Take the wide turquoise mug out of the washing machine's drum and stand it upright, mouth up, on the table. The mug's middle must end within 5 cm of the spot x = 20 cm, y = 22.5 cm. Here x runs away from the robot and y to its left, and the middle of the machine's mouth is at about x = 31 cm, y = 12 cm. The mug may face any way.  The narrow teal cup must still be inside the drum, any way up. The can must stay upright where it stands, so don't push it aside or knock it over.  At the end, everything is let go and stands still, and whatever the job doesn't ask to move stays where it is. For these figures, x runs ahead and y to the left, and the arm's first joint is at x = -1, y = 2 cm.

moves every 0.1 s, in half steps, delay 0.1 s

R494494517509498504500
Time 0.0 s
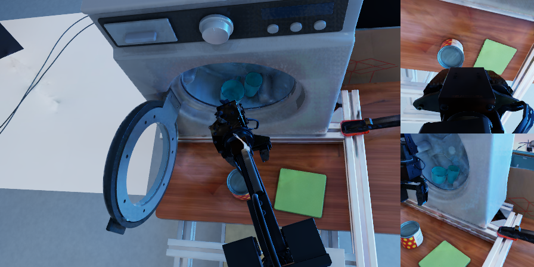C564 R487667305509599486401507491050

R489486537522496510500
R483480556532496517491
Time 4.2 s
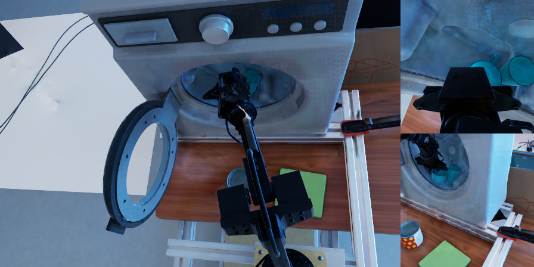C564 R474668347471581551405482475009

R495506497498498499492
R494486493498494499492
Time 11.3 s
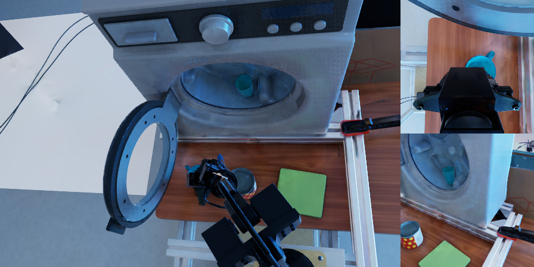C564 R455689300456589516491513401033

R512456497501500503514
R505480503
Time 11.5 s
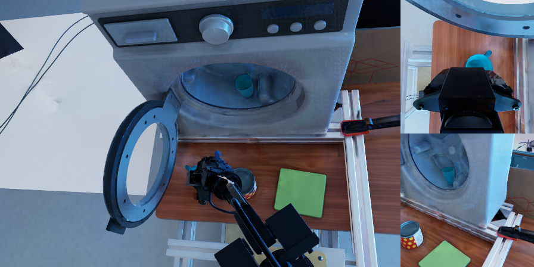C564 R456684299456588516491513401049

R502496501
R503496499
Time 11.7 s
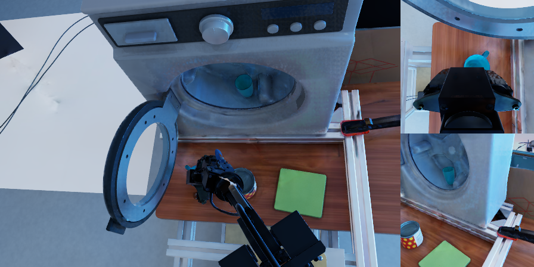C564 R456683299456588516491514401050

R503496499
R503496499
hold
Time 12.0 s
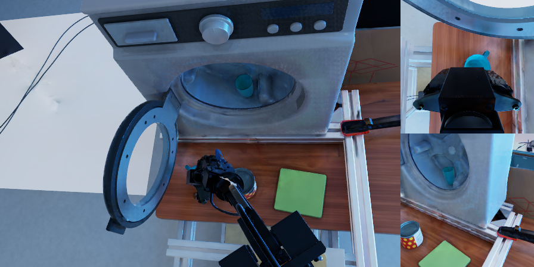C564 R456683299455588516491513401050

hold
hold
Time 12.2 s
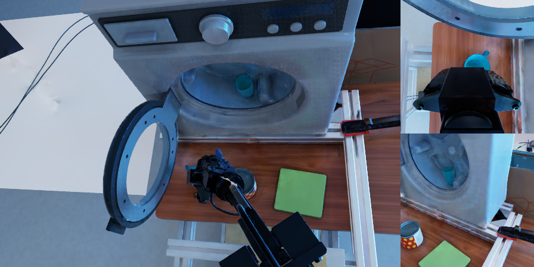C564 R457682299455588516491513401050

hold
hold
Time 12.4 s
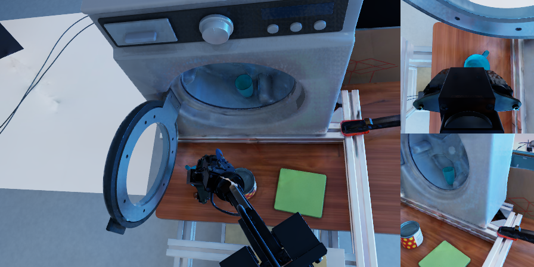C564 R457682299455588516491513401050

hold
hold
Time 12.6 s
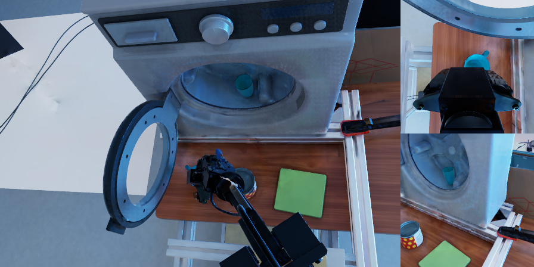C564 R457682299455588516491513401050

hold
hold
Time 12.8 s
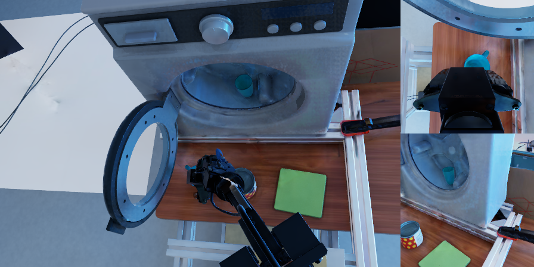C564 R457682299455588516491513401050

hold
hold
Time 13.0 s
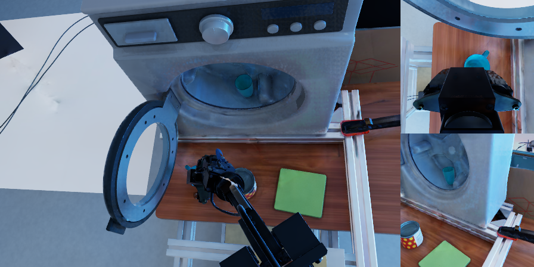C564 R457682299455588516491513401050

hold
hold
